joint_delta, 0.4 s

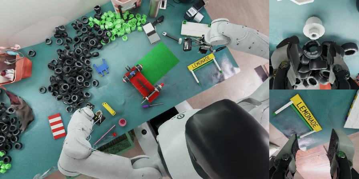R joints 36 -22 -36 -108 0 -22 78, 370 -340 258, 0 1 -100, 86 -50 0, 50. L joints -27 -48 85 -92 114 -10 6, 380 449 74, 20 8 -98, -33 94 1, 43. Camera 296 130 1265, 4 -2 -100, -48 -88 0

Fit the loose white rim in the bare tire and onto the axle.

R500500499500500500500501 L554488477541492510496501
